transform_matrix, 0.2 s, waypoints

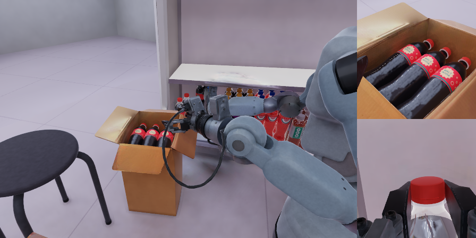R 749 -308 244, 78 -62 8, -62 -78 1, 28. L 422 340 396, 93 -24 -28, -25 -97 -1, 101. Camera 7 821 769, 55 -66 -51, -77 -64 0
right matrix: -0.059 -0.623 0.780 0.749 0.058 -0.782 -0.620 -0.308 0.997 0.008 0.082 0.244; gripper: 0.028
left matrix: 0.273 -0.251 0.929 0.422 -0.082 -0.968 -0.237 0.340 0.959 -0.011 -0.284 0.396; gripper: 0.101

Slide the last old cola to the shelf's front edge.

right matrix: -0.074 -0.620 0.781 0.751 0.061 -0.784 -0.617 -0.305 0.995 0.002 0.096 0.252; gripper: 0.000
